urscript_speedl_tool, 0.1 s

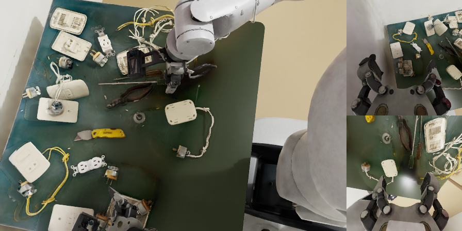R -17 795 325, -24 97 -4, -10 2 99, 98. L -163 679 -46, -74 60 30, 38 2 92, 121. Camera 944, 0 97 25, 100 0 0

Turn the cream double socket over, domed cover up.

speedl(in_tool([-0.030, -0.079, 0.089, -0.01, -0.60, -0.17]), a=5) # right
rq_move(51) # right
speedl(in_tool([0.000, 0.000, 0.000, 0.00, 0.00, 0.00]), a=5) # left
rq_move(0) # left
